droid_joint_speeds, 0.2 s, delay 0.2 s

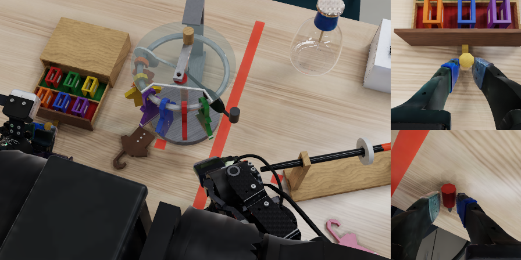R joints 12 19 -56 84 23 -11 -78, 159 -61 20, -5 -2 -100, 63 -77 -1, 16. L joints 14 -41 23 68 -47 2 -6, 245 296 24, 74 2 -67, 3 -100 0, 15. Camera -49 -77 800, 43 14 -89, 31 -95 0

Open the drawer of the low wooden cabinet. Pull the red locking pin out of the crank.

[0.03, -0.01, -0.01, -0.04, 0.00, 0.00, -0.02, 0.68, 0.00, 0.00, 0.00, 0.00, 0.00, 0.00, 0.00, 1.00]
